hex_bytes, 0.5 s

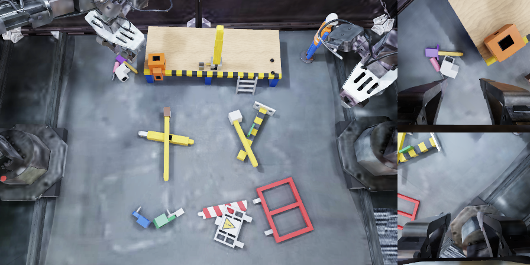R 339 575 273, 0 100 0, 76 0 65, 39. L -193 666 435, 5 100 4, 82 -2 -57, 43. Camera 787, 0 95 31, 100 0 0

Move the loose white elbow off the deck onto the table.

8008008008008008005E98266DC950811858C04522
